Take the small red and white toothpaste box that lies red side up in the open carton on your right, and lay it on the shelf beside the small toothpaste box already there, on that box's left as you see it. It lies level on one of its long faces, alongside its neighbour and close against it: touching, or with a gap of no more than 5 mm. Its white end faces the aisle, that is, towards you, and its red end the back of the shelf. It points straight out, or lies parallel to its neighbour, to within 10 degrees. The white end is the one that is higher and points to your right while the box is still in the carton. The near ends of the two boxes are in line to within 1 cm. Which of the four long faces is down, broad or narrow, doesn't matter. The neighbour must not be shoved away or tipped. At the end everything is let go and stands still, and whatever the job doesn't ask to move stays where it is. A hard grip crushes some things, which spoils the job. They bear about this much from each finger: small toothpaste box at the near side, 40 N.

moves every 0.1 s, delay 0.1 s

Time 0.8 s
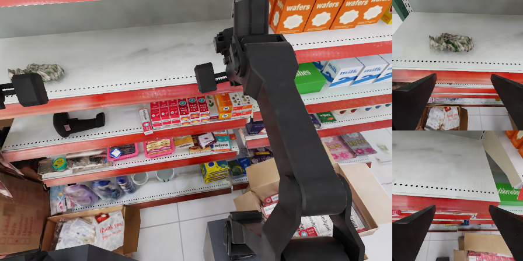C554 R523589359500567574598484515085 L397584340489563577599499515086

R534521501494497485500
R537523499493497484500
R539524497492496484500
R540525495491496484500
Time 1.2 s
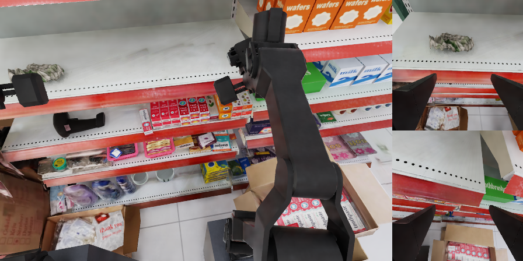C554 R537597359511572568592466521085 L397584340489563577599499515086

R542526492490496484500
R543527489488495484500
R544528486487494485500
R543528482486493486500
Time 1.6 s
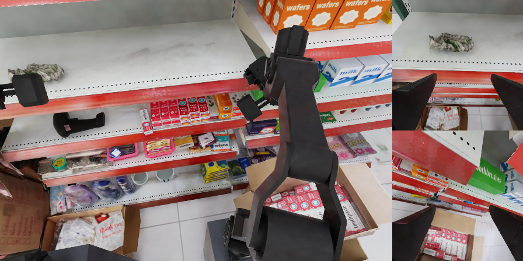C554 R554608355523579557581452534085 L397584340489563577599499515086

R542529479485493487500
R541528475485493488500
R540529472484492489500
R538529469483491491500
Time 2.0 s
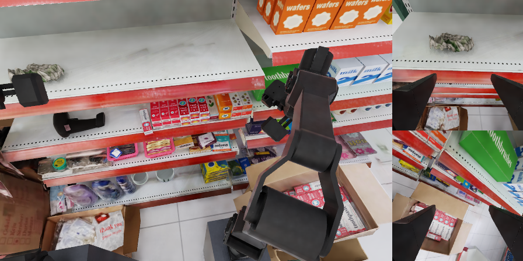C554 R571620345531585543568448552085 L397584340489563577599499515086

R535528467483491492500
R532528465484491494500
R529527464484491495500
R525526463484490497500
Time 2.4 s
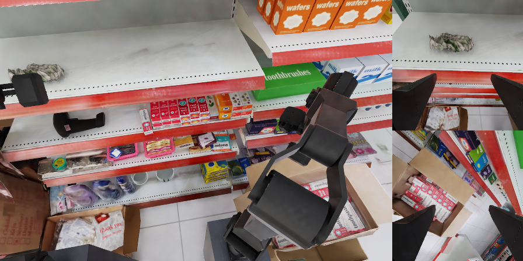C554 R584631331535590527556457571085 L397584340489563577599499515086

R521524463484490498500
R518524462485490499500
R515522463486490500500
R513521464487491501500
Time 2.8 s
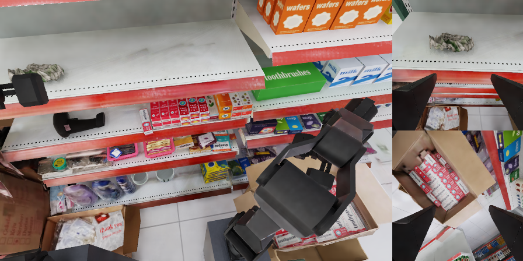C554 R592640316534593513544472585085 L397584340489563577599499515086

R510519466488491502500
R507518467490491503500
R505516470491492503500
R503515473492493503500
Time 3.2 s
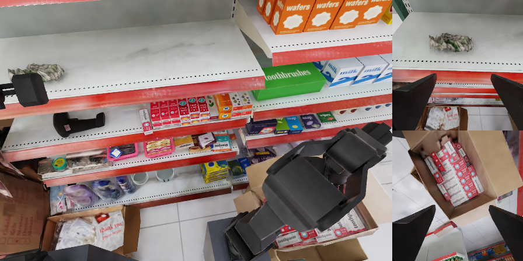C554 R595648302530595502534487593085 L397584340489563577599499515086

R501512476493494503500
R500511478494494503500
R500509482495495503500
R500507487496496502500
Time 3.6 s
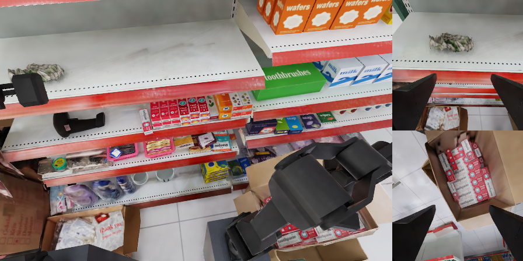C554 R596653293525597496526497596085 L397584340489563577599499515086

R500504490497498502500
R500502494
R500501498
hold
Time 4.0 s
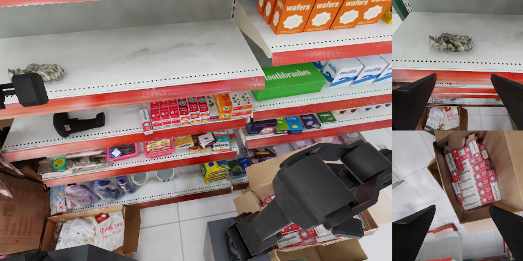C554 R596654290523597494524501597085 L397584340489563577599499515086

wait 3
R500501500499499500500
R503505502498498501500
R505511504497497503500
R508517506496496506500
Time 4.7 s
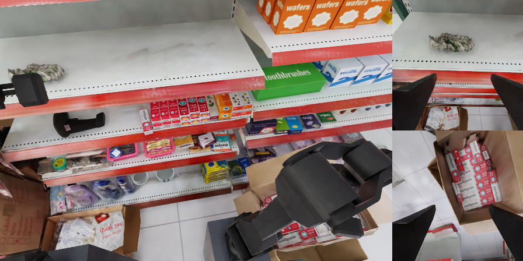C554 R596656290522597492522503597085 L397584340489563577599499515086

R509523507495495507500
R509530508494494509500
R508536508493493510500
R507542509493492510500
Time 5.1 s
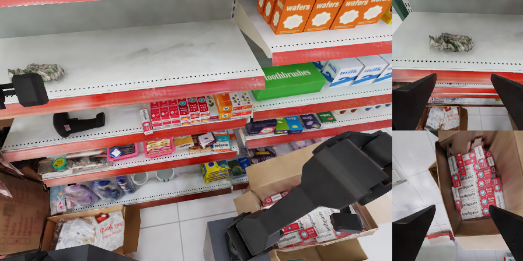C554 R599666293512598487514512598085 L397584340489563577599499515086

R504547507492492511500
R501552506491492512500
R498554503492492512500
R492555501492491512500
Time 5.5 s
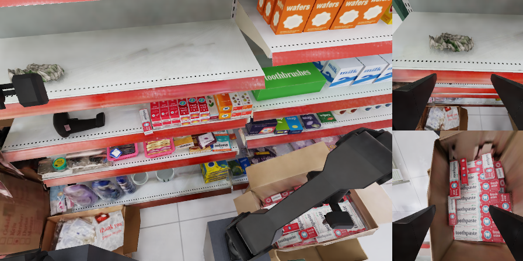C554 R600686296498597477500523597085 L397584340489563577599499515086

R490554500493492511500
R487552498493492510500
R486548496494493510500
R485542494494494509500
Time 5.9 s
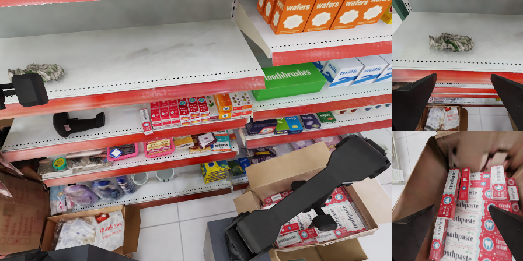C554 R596707295486593467486531594085 L397584340489563577599499515086

R487534495495495507500
R489525495497496505500
R493515497499498503500
R498506499
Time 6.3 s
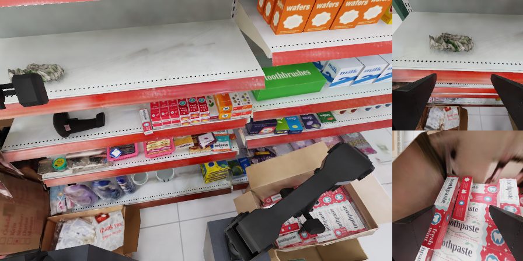C554 R590720293480590461477535591085 L397584340489563577599499515086

hold
hold
hold
hold
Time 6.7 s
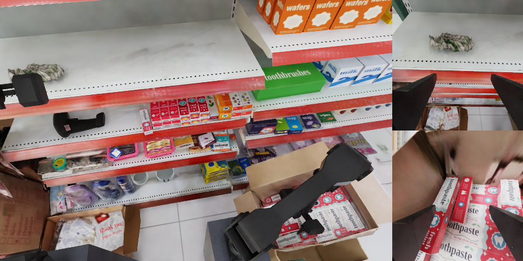C554 R590721293480590461476534591085 L397584340489563577599499515086

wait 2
R500501501499500500466
R501502502499500500466
R502503503500500499480
R502503503
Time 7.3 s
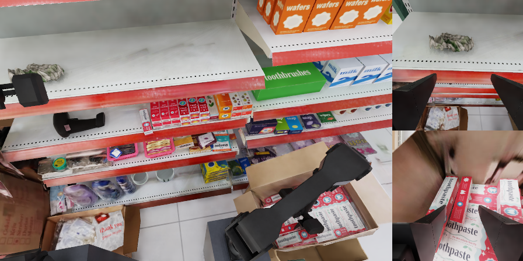C554 R590721294480590460476535591048 L397584340489563577599499515086

R501501502500500500506
R502502500
R502503500
R502504500
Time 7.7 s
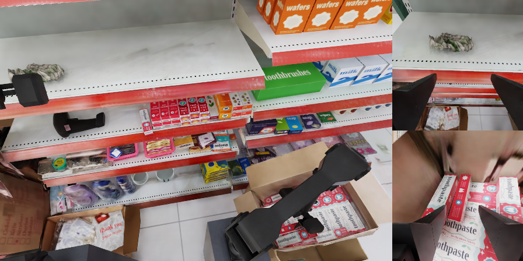C554 R591722294480590460476535591051 L397584340489563577599499515086

R503504500
R502504499
R502503499
R501503499
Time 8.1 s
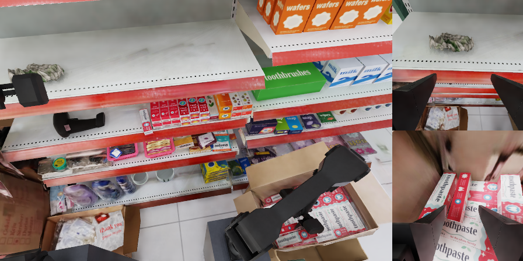C554 R592724294480590461476535591051 L397584340489563577599499515086

R503503499
R503504499
R501503499
R501502499
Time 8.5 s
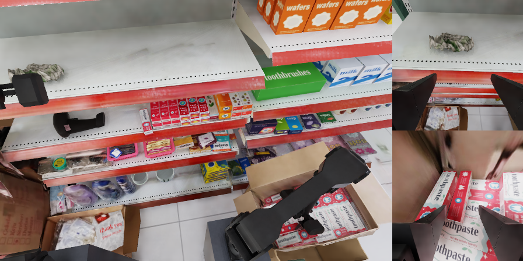C554 R593725294480590461477535591051 L397584340489563577599499515086

R502503498
R503504498
R503503498
R502502499
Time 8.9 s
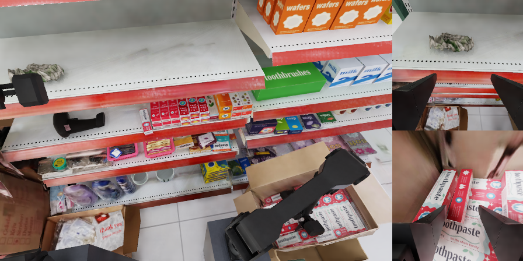C554 R593726293480590461476535591051 L397584340489563577599499515086

R502503500
R502504500
R503504500
R502503499
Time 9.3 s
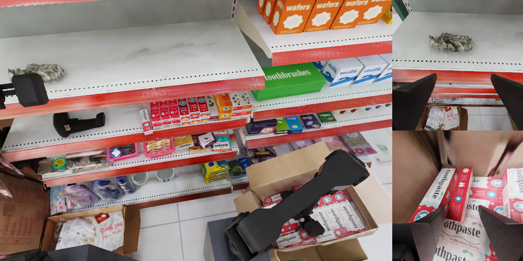C554 R594727293480590461476535591051 L397584340489563577599499515086

R503503500
R502504500
R502505500
R502504500
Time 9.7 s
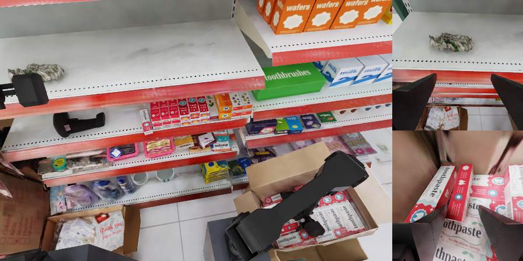C554 R595729293480590461476535591051 L397584340489563577599499515086

R501503500
hold
hold
hold
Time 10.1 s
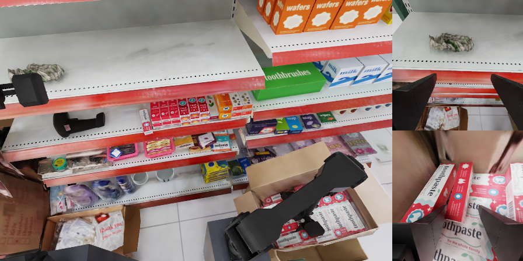C554 R595730293480590461476535591051 L397584340489563577599499515086

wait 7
R500500501500500500495
R501500500500500500495
R500500500500500500492
R500499500500500500492
R500500500500500500492
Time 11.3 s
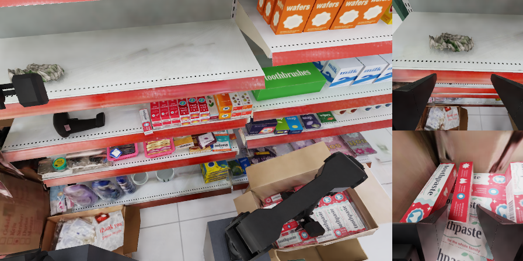C554 R595730293480590460476535591039 L397584340489563577599499515086

R500500500500500500492
R500500500500500500495
R501500501500500500492
R501500500500500500492
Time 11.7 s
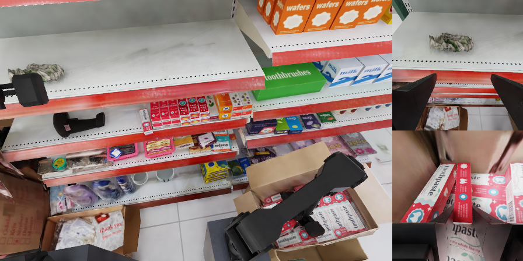C554 R595730293480590460476535591026 L397584340489563577599499515086

R500500500500500500495
R499500500500500500492
R499500500500500500495
R499500499500500500495
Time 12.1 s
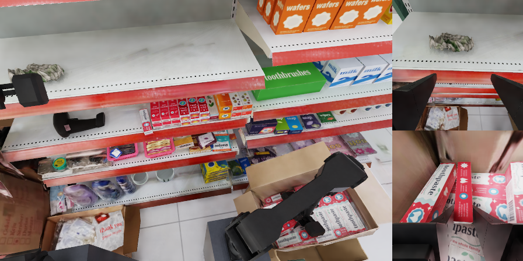C554 R596730293480590460476535591023 L397584340489563577599499515086

R498495499499500500506
R497490500
R494480499
R493472500
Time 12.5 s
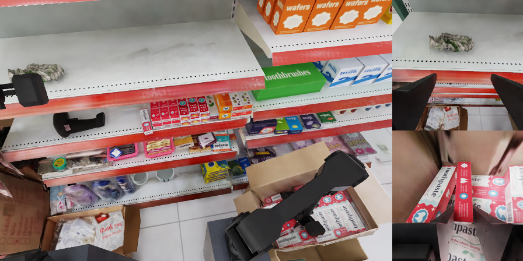C554 R594727293480589460476535590023 L397584340489563577599499515086

R489460501501500499500
R484453501
R481450503503500499500
R480451504504500498500
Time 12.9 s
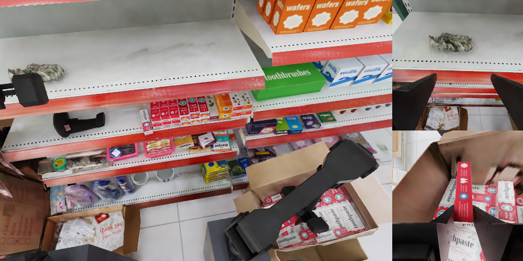C554 R590711293481590461476535591023 L397584340489563577599499515086

R477452506505500498500
R476453508505501497500
R473455510506501497500
R471456511507501497500
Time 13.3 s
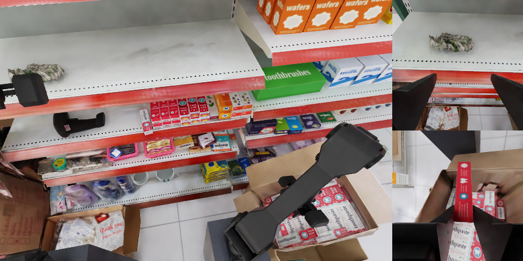C554 R581692296484593467477529593023 L397584340489563577599499515086

R469458512507501497500
R468459513508501496500
R467460514508501496500
R466462515509500496500
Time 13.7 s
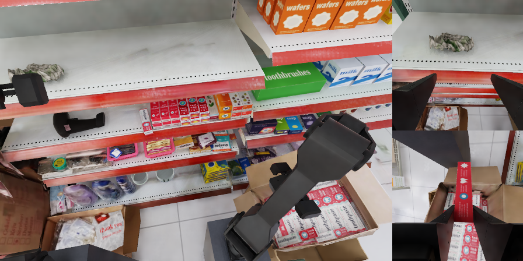C554 R569674302488596476480521596023 L397584340489563577599499515086

R465463516509500495500
R464464516510501495500
R464464517510502496500
R464464518510501495500
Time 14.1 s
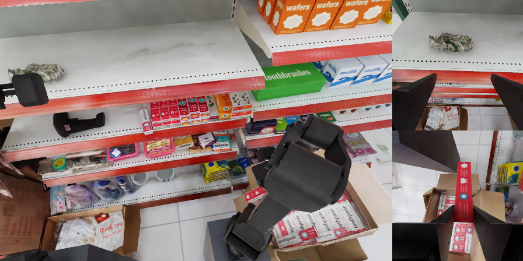C554 R555659308495599489482510598023 L397584340489563577599499515086

R463465518510501495500
R463466518511501495500
R463467519511501495500
R462467520511501495500
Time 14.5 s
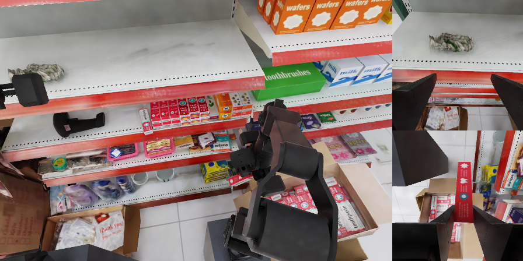C554 R540646316502600502483498599023 L397584340489563577599499515086

R468472516509501495500
R475477513508501496500
R487488507505500498500
R496496503
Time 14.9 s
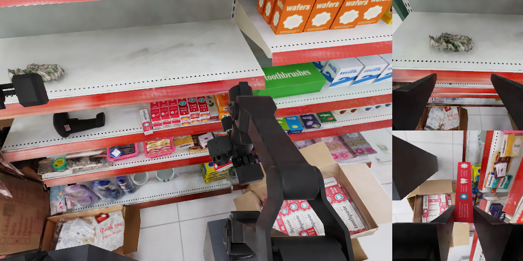C554 R528636322508599513484488598023 L397584340489563577599499515086

hold
R500500500
hold
hold
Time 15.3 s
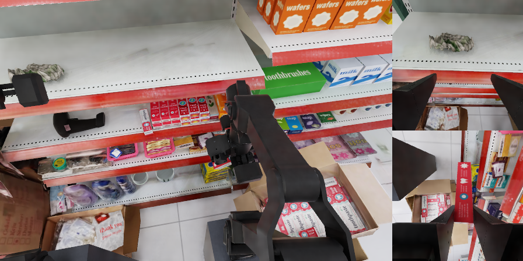C554 R528635322508599514484487598023 L397584340489563577599499515086

hold
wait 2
R498501502501502500500
R496501505502503500500
R494501506502505500500
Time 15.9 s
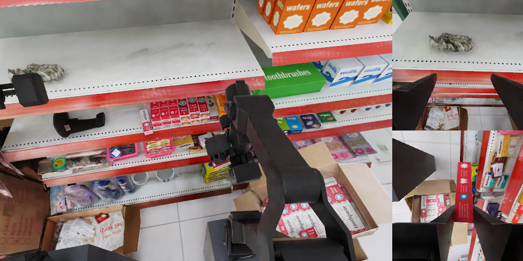C554 R527635323508598516485486598023 L397584340489563577599499515086

R493502507503506501500
R490502510504508502500
R488503511505509502500
R485503512506510502500
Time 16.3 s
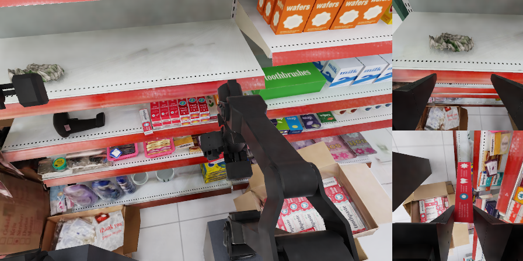C554 R524636326509598520494481598023 L397584340489563577599499515086

R482503513507511503500
R480503513507512504500
R478502513508512505500
R476503512508513506500
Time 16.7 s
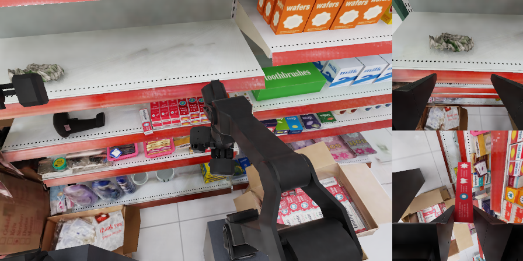C554 R517637332508596528510471595023 L397584340489563577599499515086

R474503511508514507500
R472502511508514508500
R470502509508514509500
R468503508508514511500
